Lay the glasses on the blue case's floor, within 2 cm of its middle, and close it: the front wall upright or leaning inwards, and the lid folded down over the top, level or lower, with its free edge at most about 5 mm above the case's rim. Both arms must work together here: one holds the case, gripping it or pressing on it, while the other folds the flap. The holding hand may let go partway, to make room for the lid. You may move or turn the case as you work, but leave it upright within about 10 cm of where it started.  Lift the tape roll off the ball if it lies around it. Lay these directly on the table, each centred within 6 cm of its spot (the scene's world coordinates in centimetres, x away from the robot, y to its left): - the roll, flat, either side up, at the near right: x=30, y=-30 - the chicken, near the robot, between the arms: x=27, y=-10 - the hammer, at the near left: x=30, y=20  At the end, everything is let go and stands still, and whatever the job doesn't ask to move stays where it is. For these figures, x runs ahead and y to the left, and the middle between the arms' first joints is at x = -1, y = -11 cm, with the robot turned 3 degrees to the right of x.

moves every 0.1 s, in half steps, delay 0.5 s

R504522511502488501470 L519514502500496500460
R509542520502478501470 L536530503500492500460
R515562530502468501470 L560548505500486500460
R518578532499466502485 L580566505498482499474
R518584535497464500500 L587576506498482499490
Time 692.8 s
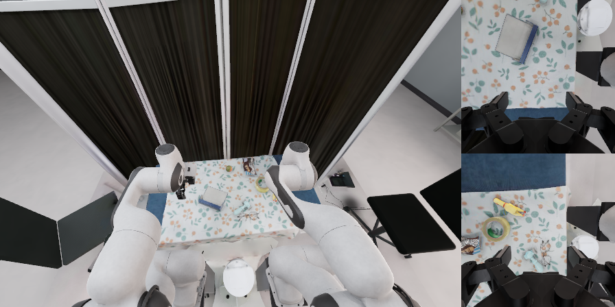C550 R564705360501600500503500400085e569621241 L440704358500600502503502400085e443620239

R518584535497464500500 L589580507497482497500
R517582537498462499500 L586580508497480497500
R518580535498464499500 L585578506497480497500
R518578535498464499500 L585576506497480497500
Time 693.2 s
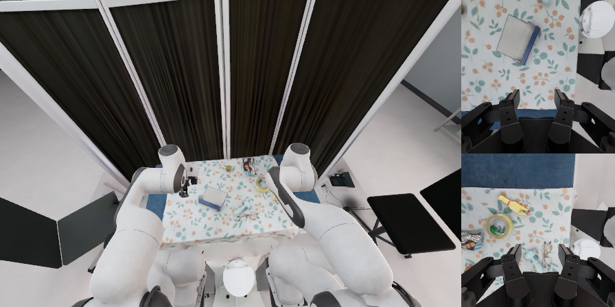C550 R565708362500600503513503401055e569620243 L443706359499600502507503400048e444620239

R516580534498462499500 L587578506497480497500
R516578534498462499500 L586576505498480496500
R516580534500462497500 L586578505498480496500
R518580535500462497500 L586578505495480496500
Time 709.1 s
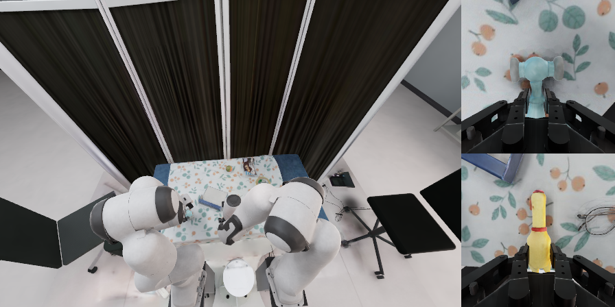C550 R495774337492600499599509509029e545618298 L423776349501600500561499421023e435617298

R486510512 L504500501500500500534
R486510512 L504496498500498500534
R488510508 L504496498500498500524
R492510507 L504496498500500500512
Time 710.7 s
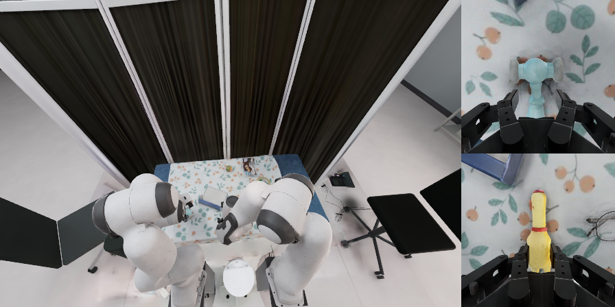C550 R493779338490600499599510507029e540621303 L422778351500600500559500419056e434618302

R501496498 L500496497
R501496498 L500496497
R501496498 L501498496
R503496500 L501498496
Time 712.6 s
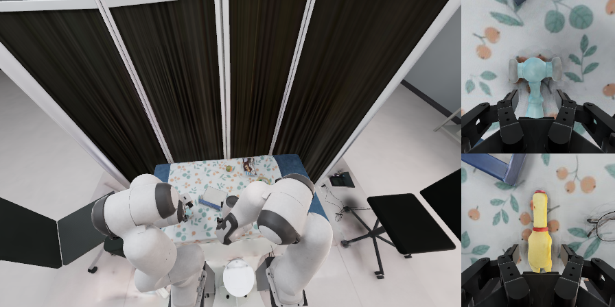C550 R493778338490599499599510507062e541621303 L422778351500600500559500419056e434618301

R500442500 L500444500
R507430503500510500500 L493430502500508500500
R514424508503520500500 L483424505502516501500
R527434511503536497500 L473438501504532501484
R537448512501546496500 L466454498504542501484
R541462513499550494500 L459470493503550500485
R543468517499552494500 L455478492500552500500
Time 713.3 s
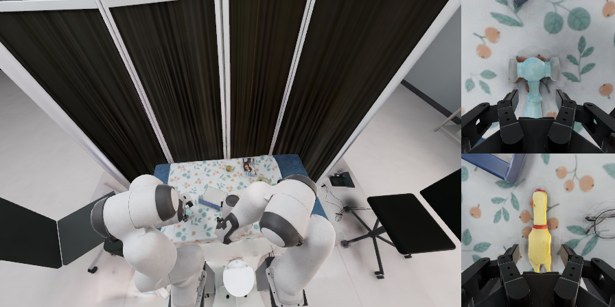C550 R493775338490600498599510507062e543619300 L422775351501600499560498420056e436616298

R543474519499554494500 L454482494500552500500
R544478522499556494500 L453480498500554500500
R545482524499556494492 L452478502500554500500
R545484524499554494492 L449476506500556503500
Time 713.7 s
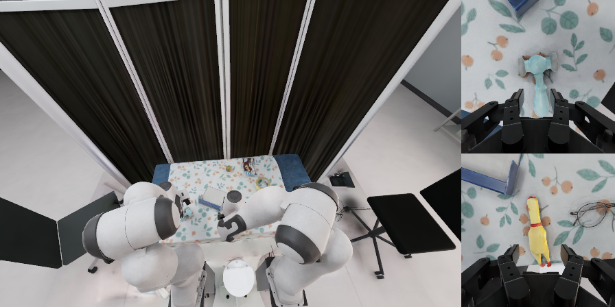C550 R495765339490600499599509490062e551615291 L420766352500600500548500412040e439613286

R548488523501554496492 L448474507500556503500
R548492523501554496500 L448474507500558503500
R548498523499554494500 L447474506500558503500
R548500523499554494500 L445474505499558504500
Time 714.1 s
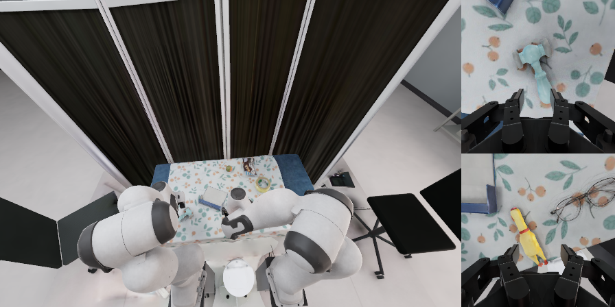C550 R501762341492600500593507464062e556613286 L415763351501600500524500403040e439613283

R545504524499556494500 L445474505499558504500
R545508524499556494500 L447474506499558504500
R544512522499554494500 L458482505499542504500
R542516521499554494500 L469488503499526504500
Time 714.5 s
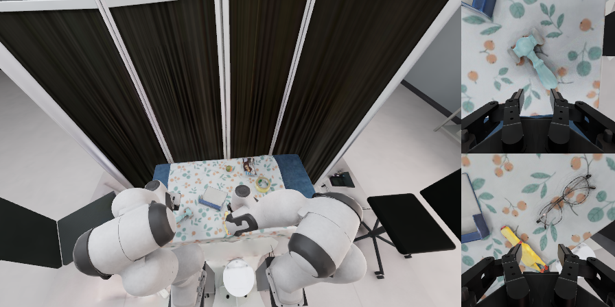C550 R508760344494600500579505439054e559613283 L410760351502600500498500400040e438613280

R538520520499550494500 L479494504497514503500
R532524518499546494500 L483496502497510503500
R523524516501538496500 L483496502497510503500
R510522513501526496500 L482498503497508503500
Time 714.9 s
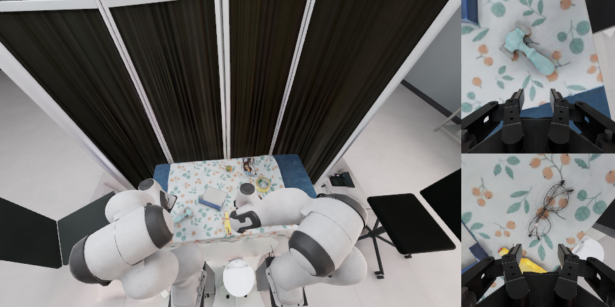C550 R515761346496600500559502419054e560613283 L404757351502600501472501404040e438613278

R504524514500520497500 L486498504497506503500
R502526514500520497500 L492500504
R502530514500520497500 L497502503
R504532514500522497500 L500504503
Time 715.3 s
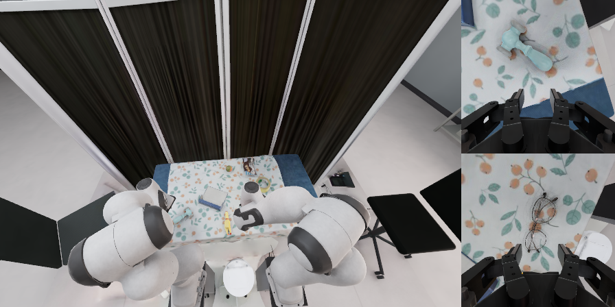C550 R522762348498600500537500407054e560613284 L403756351502600500466501406040e438613277

R505534517500522497500 L502504501
R500532516501516498500 L500504500
R494528513501510498500 L500504500
R490526512 L500504500
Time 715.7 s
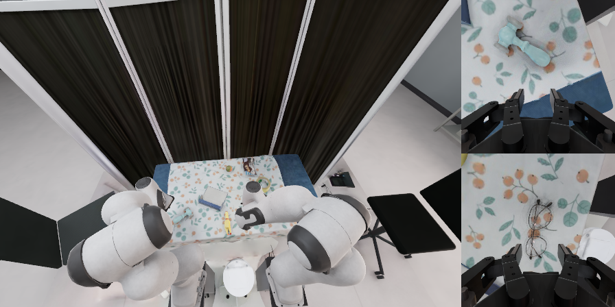C550 R524762349499600500526500403054e560613284 L400755352500600500463500407040e437613277

R488522511 L499504502
R486520512 L499504502
R487520513 L499504502
R488520508
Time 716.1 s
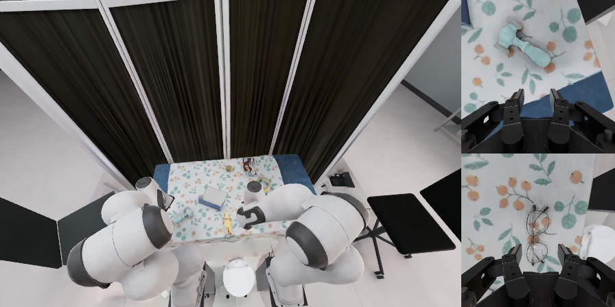C550 R527764350500600499516499401054e560613286 L401755352500600500463500407040e437613277

R491518505
R493514505
R497508503
hold
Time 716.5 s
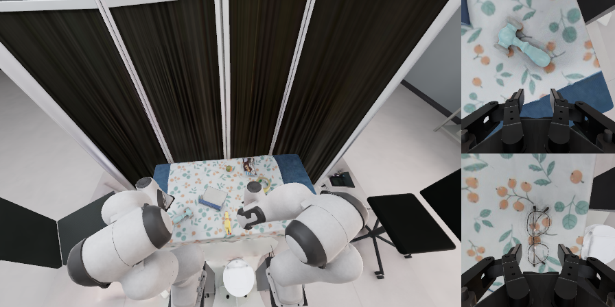C550 R527764350501600500515500401054e560613287 L401756352500600499463500407040e437613277

hold
R503494500
R501494498
R501494498
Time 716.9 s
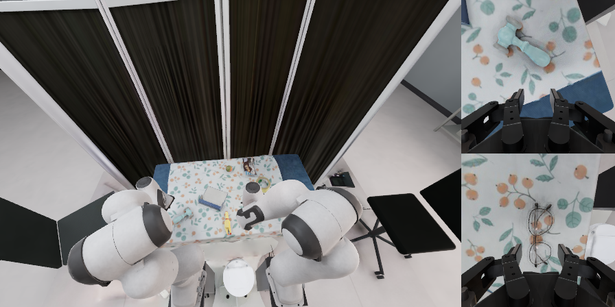C550 R525767351501600500515500401054e558614291 L401756352500600499463499407040e437613278

R501494498
R501494498
R501494498
R501494498
R501494498
R501494498
R503494497
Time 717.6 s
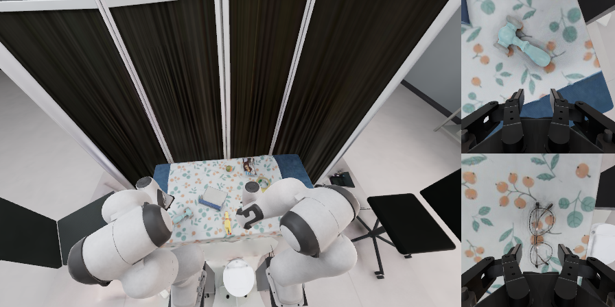C550 R525767351501600499515499401054e558614292 L400756352500600499463499407040e437613278

R503496497
R503496497
R504498495
R505500494
R502500494
R501500496
R501500498
hold
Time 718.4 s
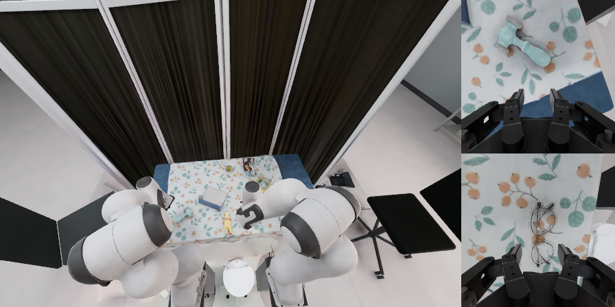C550 R525767352500600500515500401054e558614292 L401756352500600499463499407040e437613278

hold
R499520502
R499536504
R499540504
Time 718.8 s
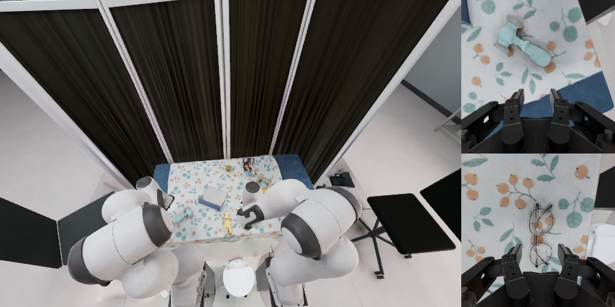C550 R525767351501600500515500401054e558614291 L400756352500600499463499407040e437613278

R498552506499500502500
R499558507
R498556509
R499554507
R500550510
R498546512
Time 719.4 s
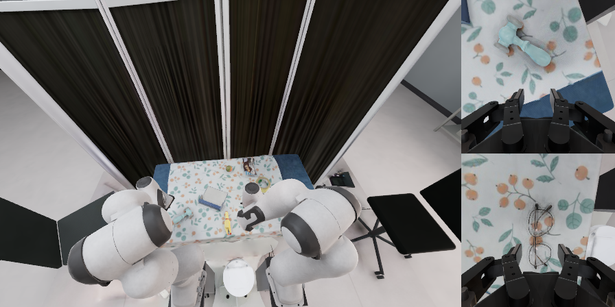C550 R526768351502600501516500401054e558614292 L400756352500600499463499407040e437613278

R497544513
R496544512
R493544512
R491540511
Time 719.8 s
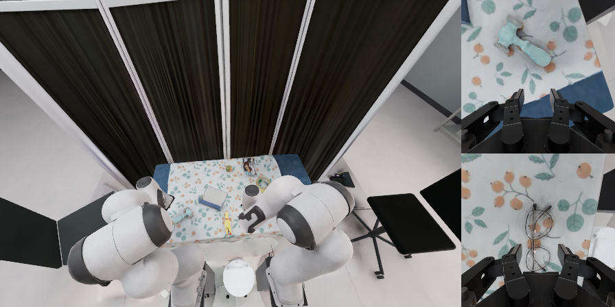C550 R526772350502600500517500401054e557615297 L400756352500600499463499407040e437613278

R488534511
R489530514
R489526514
R490526515
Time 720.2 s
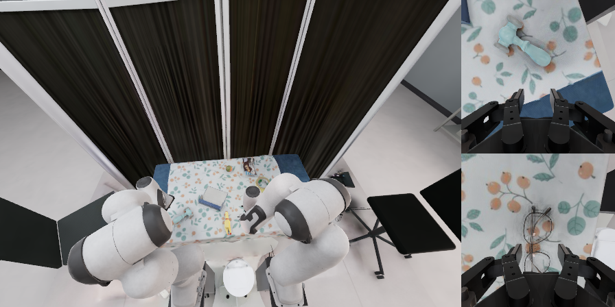C550 R527775350502600500516500401054e556616301 L400756352500600499463499407040e437613278

R492526514
R492526509
R496526502
R498522496
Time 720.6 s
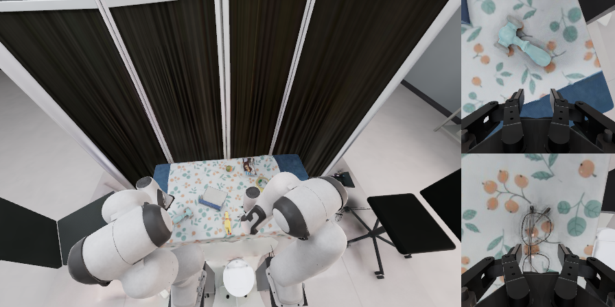C550 R527776349502600500516500401054e555617303 L400756352500600499463499407040e437613278

R501514493
R501504496
R501496498
R502490501
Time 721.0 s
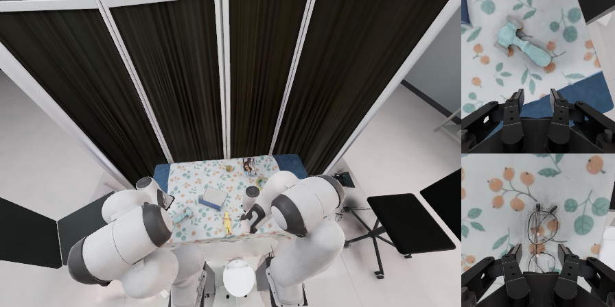C550 R526777352500600501516501401054e555618305 L401756352500600499463499407040e437613278

R503490500
R503490500
R503490500
R503490500
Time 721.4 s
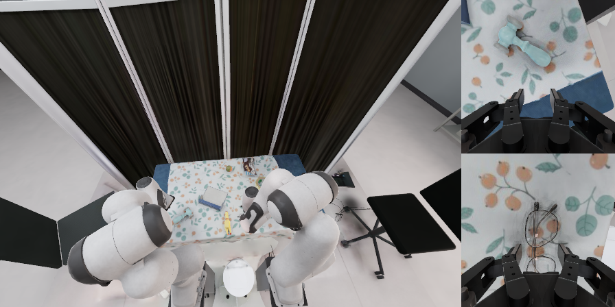C550 R526780351501600499515499401054e553620309 L401756352500600499463499407040e437613278

R503490500
R504490498
R503492497
R505494494
R505498491
R505500491
R504500495
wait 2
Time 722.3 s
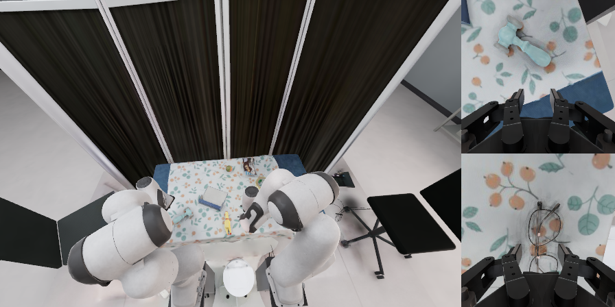C550 R525779352500600500515500401054e553620308 L401756352500600499463499407040e437613278

hold
hold
R499502502500500500460
R499502502500500500460
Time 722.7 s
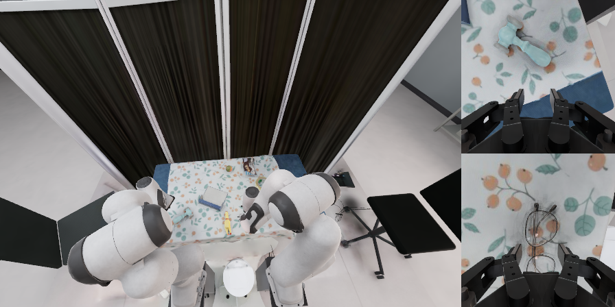C550 R526779351501600500515500401054e554619307 L401756352500600499463499407040e437613278

R499502502500500500460
R499502502500500500461
R499502502500500500476
R499502502499500502478
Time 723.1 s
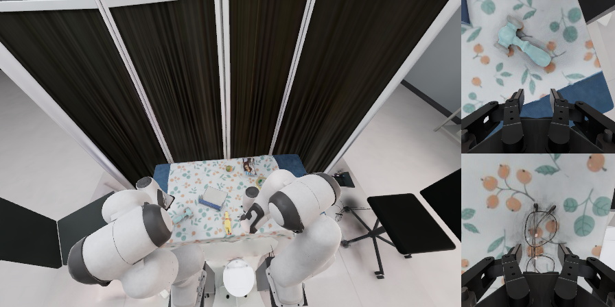C550 R526779351501600500515499401054e554619307 L401756352500600499463499407040e437613278

R499502502499500502478
R499502502499500502478
hold
hold
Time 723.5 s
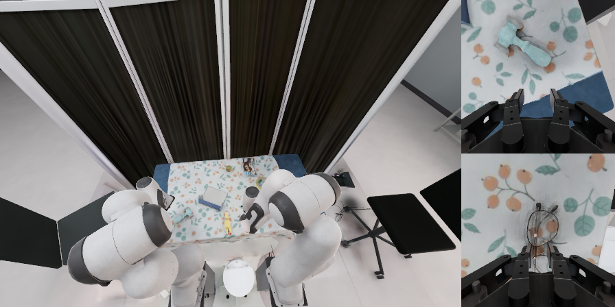C550 R526779351501600500515500401022e554619307 L401756352500600499463499407040e437613278

hold
hold
hold
hold
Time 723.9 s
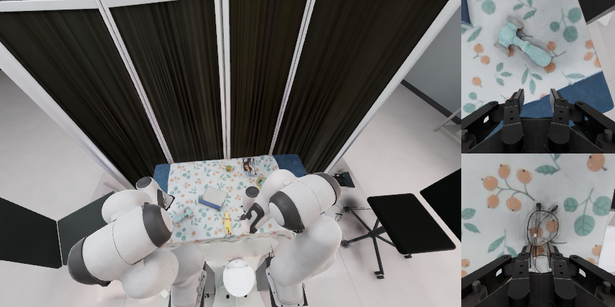C550 R526779351500600500515500401022e554619307 L401756352500600499463499407040e437613278

R501474498
R501444498
R489412507500504497490
R479384519502508494490
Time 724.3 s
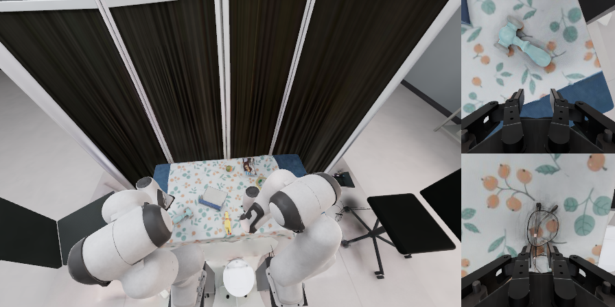C550 R526779351500600499515499401022e554619307 L401756352500600499463499407040e437613278

R461392536505512491490
R444412547503516490490
R433440551502524488490
R449472538499520492490
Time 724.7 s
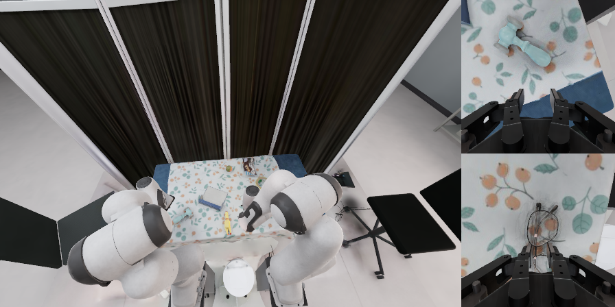C550 R525777350500600497515497401022e555618305 L401756352500600499463499407040e437613278

R445494543498520490490
R440510546496520489490
R428518555496522486490
R434522547496518489490
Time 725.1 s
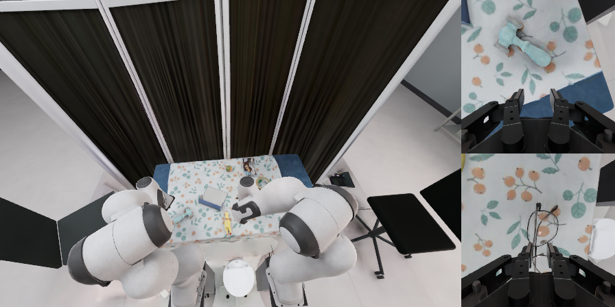C550 R519763355503600497510496401022e557614292 L401756352500600499463499407040e437613278

R430524552496518489490
R428524555496520489490
R423520561497522485490
R437518552498518486490
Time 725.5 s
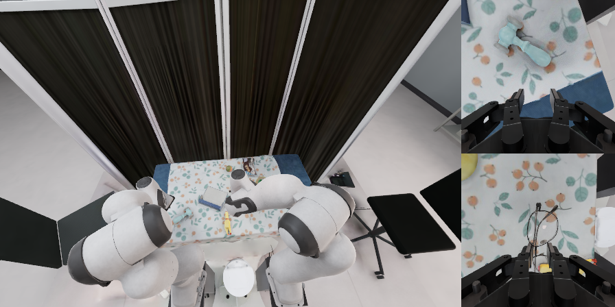C550 R511758361506600495501495400022e556615294 L401756352500600499463499407040e437613278

R435518558498518486490
R434520563498520486490
R429518569500522484490
R446520561501518486490
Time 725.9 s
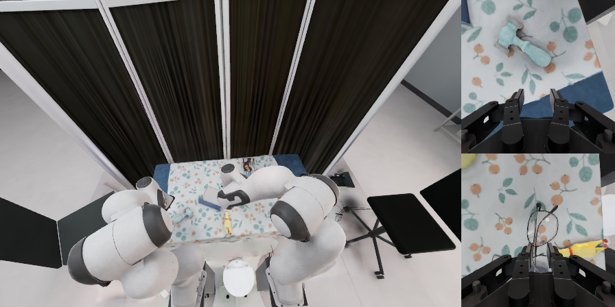C550 R501758367509599491492492401022e552618304 L401756352500600499463499407040e437613278

R443526565503520484490
R443530565503520484490
R445530566502520481490
R446530564504518483490
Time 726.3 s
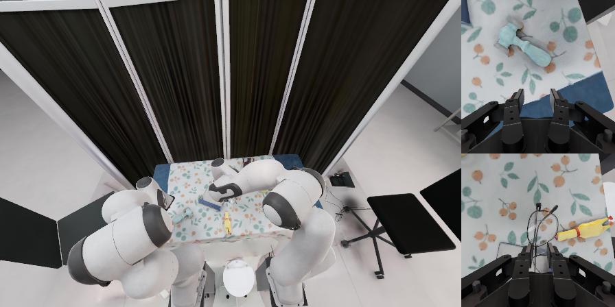C550 R491758372511599487484489402021e548623312 L401756352500600499463499407040e437613278

R465528554504514485490
R474532548506512487490
R483532543507512485490
R486530540507510485490
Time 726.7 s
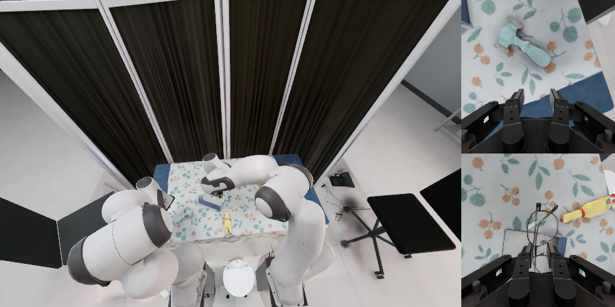C550 R481758378513598483475487404021e543629320 L401756352500600499463499407040e437613278

R486528537508510486490
R487526536508508486490
R491526534508508486490
R494526533508508486490
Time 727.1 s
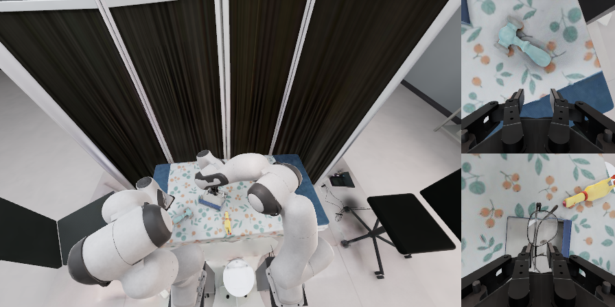C550 R474760383515597480469485406021e538635326 L401756352500600499463499407040e437613278

R494526533508508486490
R495524532510506488490
R500520528510506488490
R503518525510504488490
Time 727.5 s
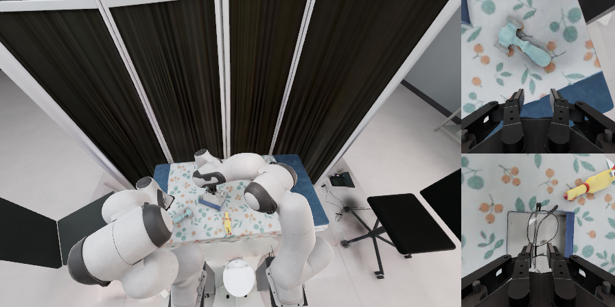C550 R471762385516596478466484407021e536639329 L401756352500600499463499407040e437613278

R507516523510504488490
R508514522510504488490
R508514522512504489490
R506514518509502492490
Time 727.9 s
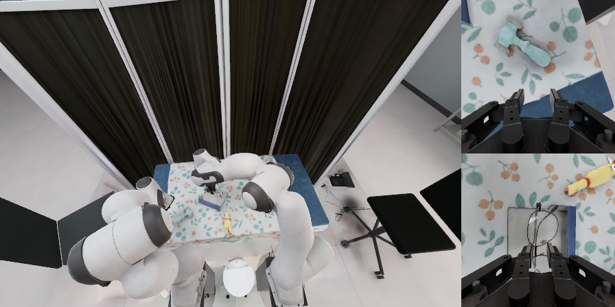C550 R469763387516596477464484408021e534641330 L401756352500600499463499407040e437613278

R503510513505502494490
R499506507
R501502506
hold
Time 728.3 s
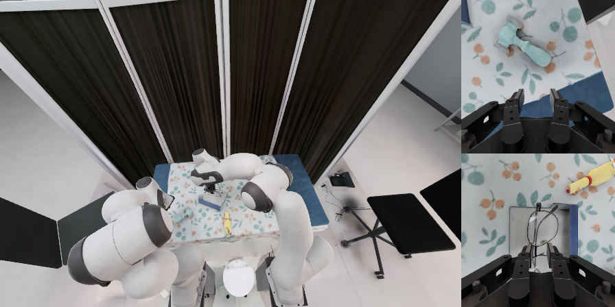C550 R469764388518596478463486408021e533642331 L401756352500600499463499407040e437613278

R503496500
R503496497
R503496497
R501498496
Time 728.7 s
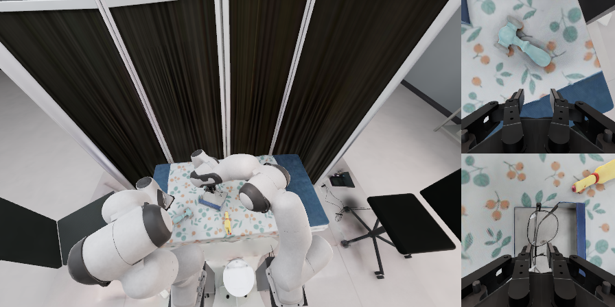C550 R469766390521596481462490408021e532644331 L401756352500600499463499407040e437613278

R501498496
R501498496
R501498496
R501498496
R501498496
R501498496
R501498496
R501498496
R501498496
R503498497
R503498497
R503498497
R503496500
R503496500
R503496500
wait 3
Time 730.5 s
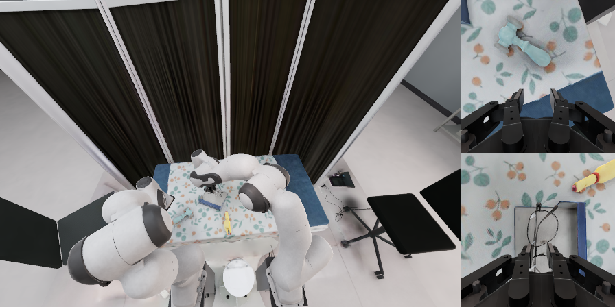C550 R470766390521596481461490408021e531644331 L401756352500600499463499407040e437613278

hold
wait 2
R492516491
R487530482
R480542471
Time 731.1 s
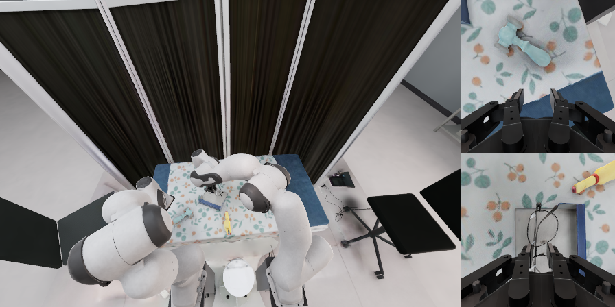C550 R470765390521596481461490408021e532644331 L401756352500600499463499407040e437613278

R477550468
R478544477
R477542481
R477538487
R477538487504504501490
R479536488504506501490
R480534489
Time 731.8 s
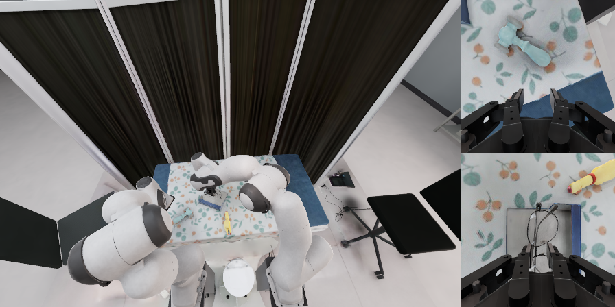C550 R469769385521596480463489408021e531643331 L401756352500600499463499407040e437613278

R482532493503504500514
R483532496503504500510
R483534499503504500510
R483536499503504500505
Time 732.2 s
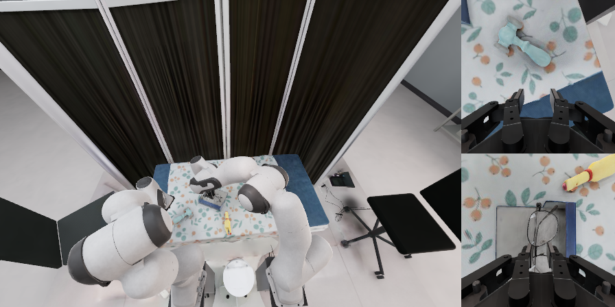C550 R468772382521596480463489408021e530644330 L401756352500600499463499407040e437613278

R483534502
R483532502
R485528503
R485524506
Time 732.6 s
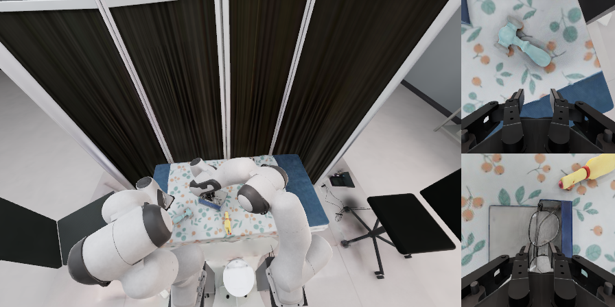C550 R467773380521596480462489408029e530644330 L401756352500600499463499407040e437613278

R485522506
R487522507
R491518508
R494512511
